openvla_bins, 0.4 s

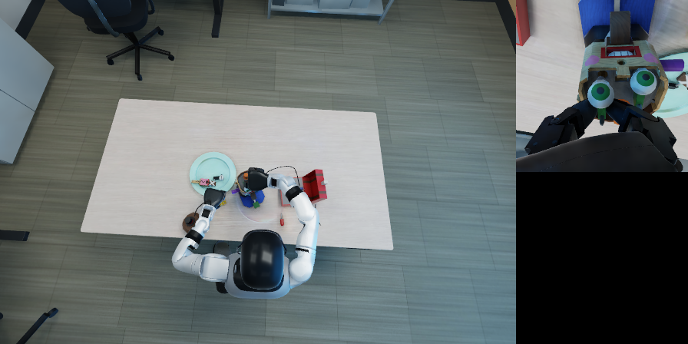R -20 33 1017, -17 -16 97, -94 32 -11, 8, tips -8 75 127, -7 89 126, -47 41 57. L -184 144 1097, 0 31 95, 46 -84 27, 25, tips 3 67 123, 2 100 128, 45 46 56. Camera 1132, 1 -32 -95

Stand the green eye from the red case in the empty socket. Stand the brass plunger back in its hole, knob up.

129 127 128 128 128 128 0 128 128 128 128 128 128 128 128 128 128 128 128 128 128 128 85 128 128 128 128 128 128 128 128 128
